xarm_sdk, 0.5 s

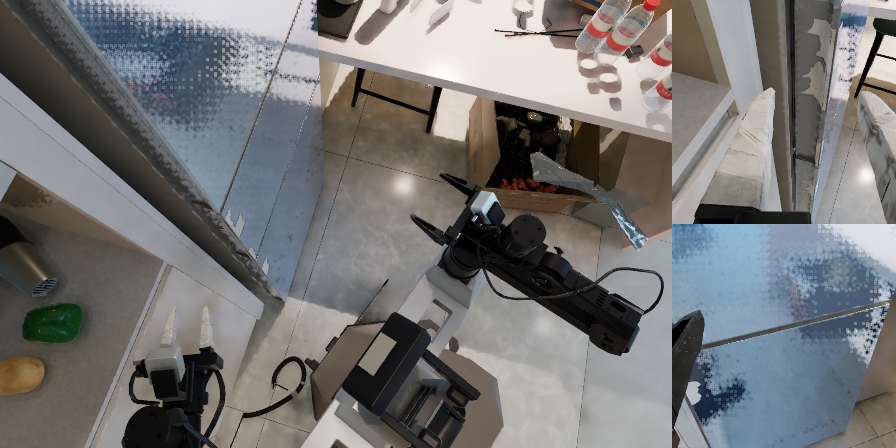R 126 -327 15, 100 0 -3, 0 -100 -1, 101. L 321 109 97, 65 -74 -18, -75 -66 -2, 46. Camera 90 31 808, 18 -25 -95, -81 -59 0
right.set_servo_cartesian([125.6, -327.4, 14.8, -155.6, -88.0, -24.1])
right.set_gripper_position(850)
left.set_servo_cartesian([321.0, 109.2, 97.1, -172.7, -79.6, -55.8])
left.set_gripper_position(384)

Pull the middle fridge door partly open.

left.set_servo_cartesian([360.6, 55.5, 71.8, -175.6, -78.9, -60.3])
left.set_gripper_position(377)
